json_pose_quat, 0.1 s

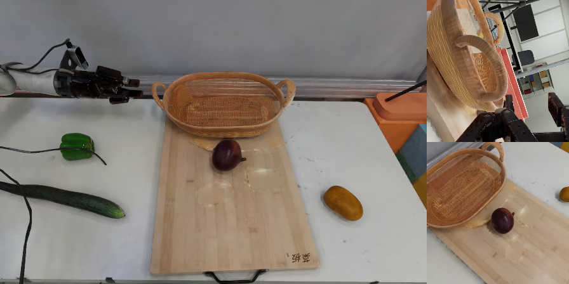R 607 230 159, 29 -96 -3, -24 -11 96, 45. Camera 97 -188 629, 63 24 -74, 36 -93 1
{"arm": {"position": [0.607, 0.230, 0.159], "rotation": [0.668, 0.718, 0.010, 0.193], "gripper": 0.045}}

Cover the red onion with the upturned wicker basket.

{"arm": {"position": [0.620, 0.255, 0.138], "rotation": [0.697, 0.687, 0.124, 0.165], "gripper": 0.044}}
